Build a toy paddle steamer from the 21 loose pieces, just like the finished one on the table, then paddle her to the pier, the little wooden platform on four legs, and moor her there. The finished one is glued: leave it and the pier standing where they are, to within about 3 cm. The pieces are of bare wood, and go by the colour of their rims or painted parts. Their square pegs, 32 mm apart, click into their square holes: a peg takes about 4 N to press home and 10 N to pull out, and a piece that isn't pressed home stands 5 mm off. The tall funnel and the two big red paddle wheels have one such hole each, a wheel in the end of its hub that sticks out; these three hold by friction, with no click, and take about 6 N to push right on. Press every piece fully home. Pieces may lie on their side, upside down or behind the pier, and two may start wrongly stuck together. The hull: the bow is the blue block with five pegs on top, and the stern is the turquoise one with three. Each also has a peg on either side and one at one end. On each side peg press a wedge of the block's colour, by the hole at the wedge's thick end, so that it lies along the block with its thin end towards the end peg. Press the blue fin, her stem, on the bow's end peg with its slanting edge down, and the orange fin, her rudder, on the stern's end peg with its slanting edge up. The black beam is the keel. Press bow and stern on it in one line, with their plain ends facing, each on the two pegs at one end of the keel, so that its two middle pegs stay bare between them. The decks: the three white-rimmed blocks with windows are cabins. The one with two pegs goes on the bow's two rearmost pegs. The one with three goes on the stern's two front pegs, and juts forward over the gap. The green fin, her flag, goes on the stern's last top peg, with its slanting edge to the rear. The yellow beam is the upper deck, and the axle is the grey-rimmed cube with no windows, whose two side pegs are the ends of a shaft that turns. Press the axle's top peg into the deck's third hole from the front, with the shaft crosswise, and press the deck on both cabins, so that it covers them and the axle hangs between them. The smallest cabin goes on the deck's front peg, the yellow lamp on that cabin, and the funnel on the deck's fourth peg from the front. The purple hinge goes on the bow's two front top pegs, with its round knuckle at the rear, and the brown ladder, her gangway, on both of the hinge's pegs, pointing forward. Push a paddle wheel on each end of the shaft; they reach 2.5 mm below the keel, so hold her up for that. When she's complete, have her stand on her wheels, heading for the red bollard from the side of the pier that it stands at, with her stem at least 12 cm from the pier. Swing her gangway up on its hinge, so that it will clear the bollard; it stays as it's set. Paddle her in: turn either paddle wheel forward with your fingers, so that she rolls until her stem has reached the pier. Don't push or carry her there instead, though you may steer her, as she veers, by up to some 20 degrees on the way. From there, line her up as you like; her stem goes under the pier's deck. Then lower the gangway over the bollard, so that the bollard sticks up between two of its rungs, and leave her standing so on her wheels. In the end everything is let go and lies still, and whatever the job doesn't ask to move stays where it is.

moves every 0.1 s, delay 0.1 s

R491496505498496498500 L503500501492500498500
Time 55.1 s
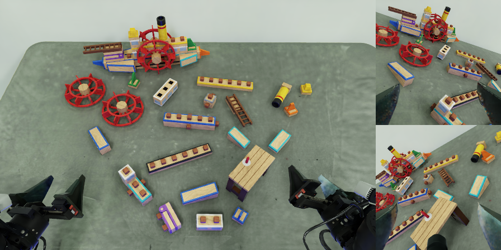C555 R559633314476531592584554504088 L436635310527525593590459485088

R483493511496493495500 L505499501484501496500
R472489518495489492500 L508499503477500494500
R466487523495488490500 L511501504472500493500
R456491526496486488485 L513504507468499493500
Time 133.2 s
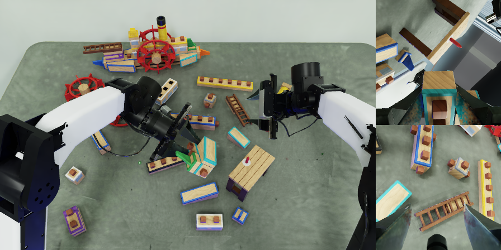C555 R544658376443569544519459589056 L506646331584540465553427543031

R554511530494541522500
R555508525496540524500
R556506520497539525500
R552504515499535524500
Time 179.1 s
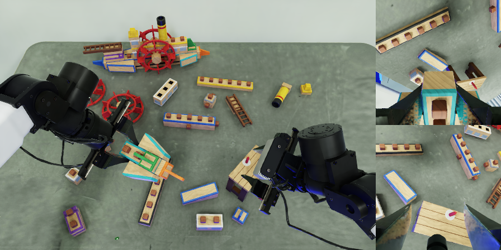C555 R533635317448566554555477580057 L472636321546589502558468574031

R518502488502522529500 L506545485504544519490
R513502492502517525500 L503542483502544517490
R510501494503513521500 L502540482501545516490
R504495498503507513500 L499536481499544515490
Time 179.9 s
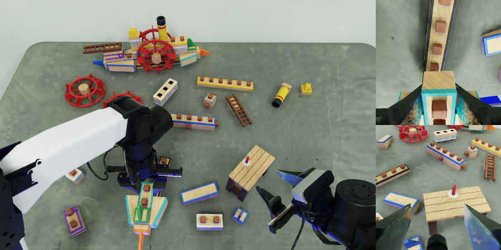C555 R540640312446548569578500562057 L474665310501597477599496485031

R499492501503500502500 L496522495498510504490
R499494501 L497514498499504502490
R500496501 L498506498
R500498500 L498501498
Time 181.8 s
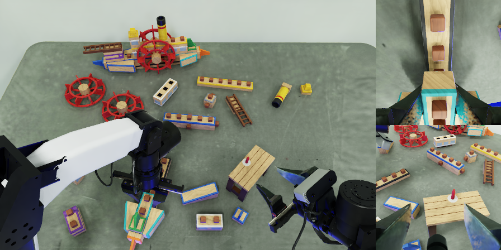C555 R540638313445545570578500562057 L473672308494596474597500476031

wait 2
L501502501
L500503500
L500503500
L500503500
L500503501
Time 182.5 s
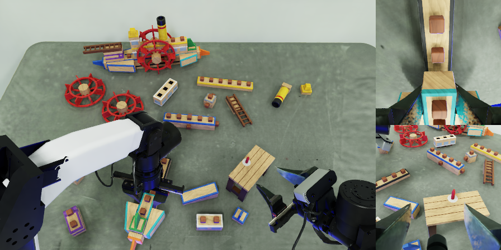C555 R540638313445545570578500562057 L473673308494596474597500476031

L500503501
L500504501
L500505501501499501490
L500506502
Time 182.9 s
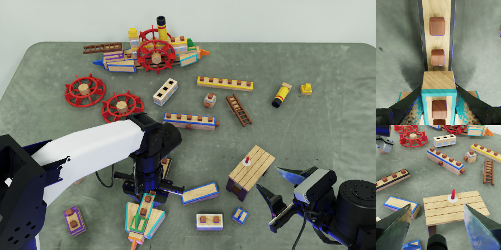C555 R540638313445545570578500562057 L473674308494596474597500476031

L499508503
L499509503
L499510503
L499510503
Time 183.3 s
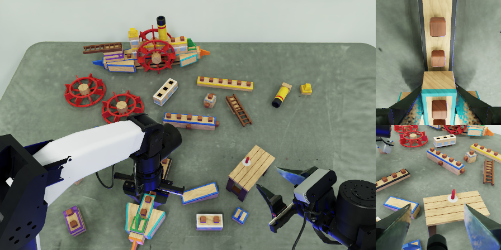C555 R540638313445545570578500562057 L473675308494596474597500477031

L499509503
L500503501
L500499500
hold
hold
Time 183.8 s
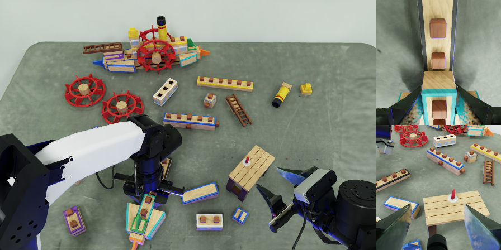C555 R540638313445545570578500562057 L473675308493596474597500477031

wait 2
L500501500500500499521
L500501500500500499521
L500501500499500500517
hold
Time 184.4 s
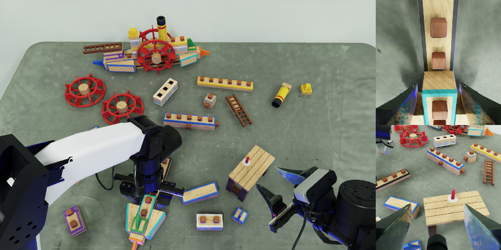C555 R540638313445545570578500562057 L473675308493596475597500477049

hold
hold
hold
L501485504500500499500
L503471507
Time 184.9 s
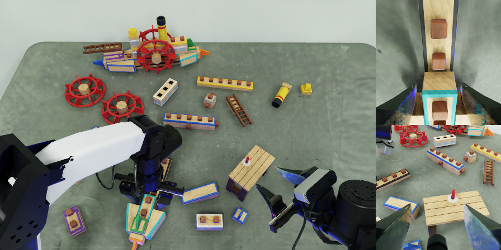C555 R540638313445545570578500562057 L473674308493596474597501477050

L507468520504501495500
L510473530507503493500
L514484548511504489507
L517493559514506488507
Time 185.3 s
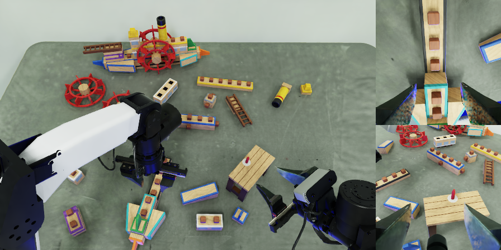C555 R540638313445545570578500562057 L477663320502599483597494475053

L517497567517507487500
L516496571519507487500
L512495573520507488500
L509496573520507489500
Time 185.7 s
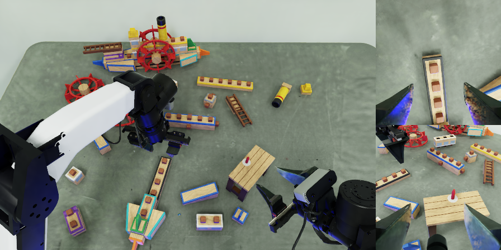C555 R540638313445545570578500562057 L481662346516599504593486467056

L505499573521507491500
L502501573521507492500
L498502573522507494500
L494501573523507495500
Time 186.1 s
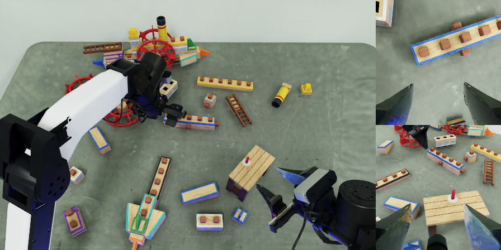C555 R540638313445545570578500562057 L481664372526593526589488457056

L492500567522506497500
L490499561521505498500
L494503546516504499500
L496507534512504499500
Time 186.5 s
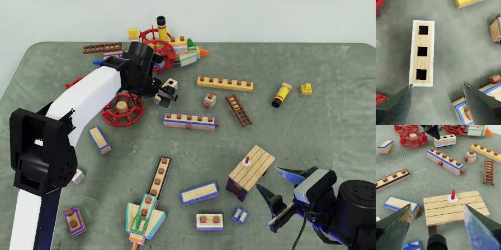C555 R540638313445545570578500562057 L476665394529584546587497451056

L501505518507503499500
L503501509504502499500
L504497505503501499500
L504498504
